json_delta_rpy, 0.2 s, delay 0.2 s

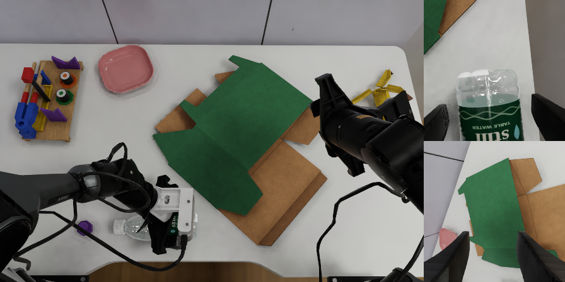R 282 -192 282, 59 10 -80, -71 -40 -57, 46. L 148 62 34, -20 -43 -88, -97 -1 23, 84. Camera -5 2 856, 39 -1 -92, 0 -100 1

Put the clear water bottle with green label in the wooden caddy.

{"left": {"rotation": {"roll": 0.0, "pitch": -0.1, "yaw": -0.2}, "grip": 0.26}}
